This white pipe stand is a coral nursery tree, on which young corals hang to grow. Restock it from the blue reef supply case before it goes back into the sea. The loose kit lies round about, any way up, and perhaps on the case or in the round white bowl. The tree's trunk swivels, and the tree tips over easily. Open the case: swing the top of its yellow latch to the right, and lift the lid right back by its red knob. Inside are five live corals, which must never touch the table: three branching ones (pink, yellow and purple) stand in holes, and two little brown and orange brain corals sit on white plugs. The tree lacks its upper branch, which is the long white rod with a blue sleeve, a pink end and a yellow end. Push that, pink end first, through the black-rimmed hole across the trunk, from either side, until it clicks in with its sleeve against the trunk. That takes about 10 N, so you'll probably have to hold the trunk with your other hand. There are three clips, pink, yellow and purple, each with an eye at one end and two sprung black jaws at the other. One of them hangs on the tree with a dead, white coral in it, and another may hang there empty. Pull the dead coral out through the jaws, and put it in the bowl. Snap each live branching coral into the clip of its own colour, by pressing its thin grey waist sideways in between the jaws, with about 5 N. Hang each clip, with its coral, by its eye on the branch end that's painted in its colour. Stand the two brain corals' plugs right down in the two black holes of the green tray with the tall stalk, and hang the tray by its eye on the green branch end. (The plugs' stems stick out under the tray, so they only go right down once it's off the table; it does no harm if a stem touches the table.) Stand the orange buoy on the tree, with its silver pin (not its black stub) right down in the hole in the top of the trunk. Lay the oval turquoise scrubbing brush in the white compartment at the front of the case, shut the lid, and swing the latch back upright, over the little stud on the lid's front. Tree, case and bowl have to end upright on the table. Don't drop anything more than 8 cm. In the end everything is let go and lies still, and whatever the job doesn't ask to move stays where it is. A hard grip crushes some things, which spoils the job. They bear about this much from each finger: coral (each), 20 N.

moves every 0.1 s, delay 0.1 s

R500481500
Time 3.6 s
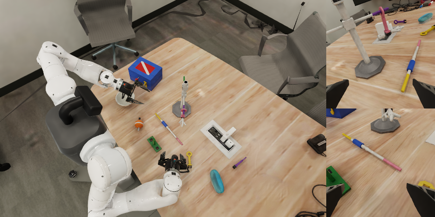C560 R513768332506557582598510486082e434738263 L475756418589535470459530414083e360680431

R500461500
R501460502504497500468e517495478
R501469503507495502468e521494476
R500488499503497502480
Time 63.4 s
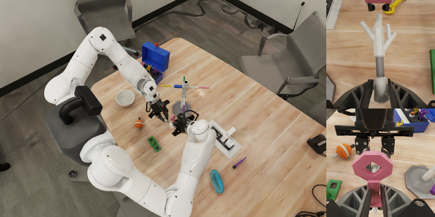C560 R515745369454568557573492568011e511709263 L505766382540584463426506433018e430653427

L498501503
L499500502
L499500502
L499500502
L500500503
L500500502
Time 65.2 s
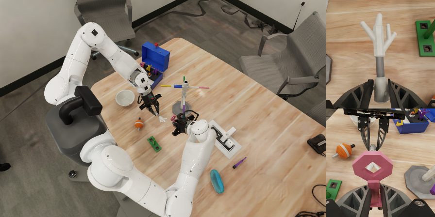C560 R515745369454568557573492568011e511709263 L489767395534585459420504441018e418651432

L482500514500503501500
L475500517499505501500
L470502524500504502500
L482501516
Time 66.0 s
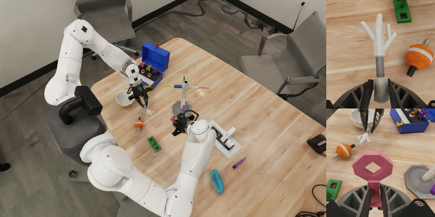C560 R515745369454568557573492568011e511709263 L471767409526585455413500451018e405650435

L482501515500503501500
L476501519500505501500
L471502525500504501500
L482501516
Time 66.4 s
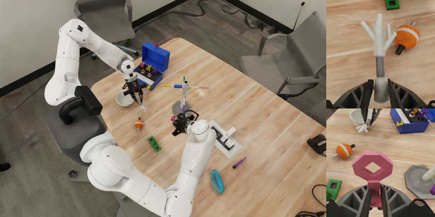C560 R515745369454568557573492568011e511709263 L462768416522585453410499456018e399650435

L482501515500502501500
L477500519500505501500
L471502525500505502500
L483501516
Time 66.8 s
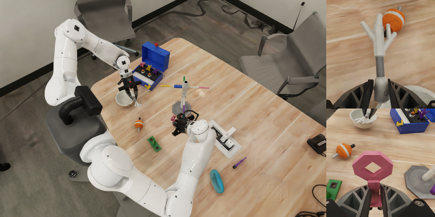C560 R515745369454568557573492568011e511709263 L453768424518585451408498462018e395650436

L482501515500502501500
L476500519500504501500
L471502524500504501500
L483501516
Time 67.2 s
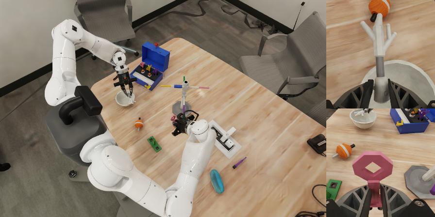C560 R515745369454568557573492568011e511709263 L444768431514586450406497467018e392651436

L486508513501502501500
L485512512500503501500
L486512510
L494513505
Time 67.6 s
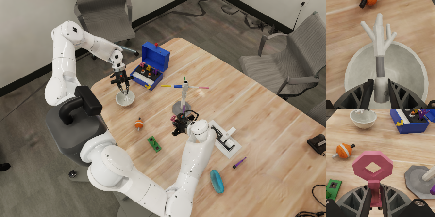C560 R515745369454568557573492568011e511709263 L437771436512586450405496470018e391654437

L499515501
L501514500
L501511500
L502508500
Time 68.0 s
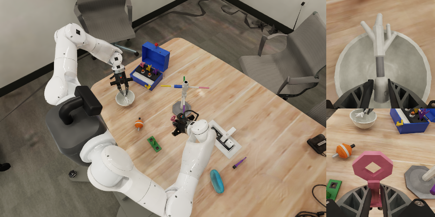C560 R515745369454568557573492568011e511709263 L436777437512586450405495470018e392658438

L501506500
L502506500
L502506500
L502506499
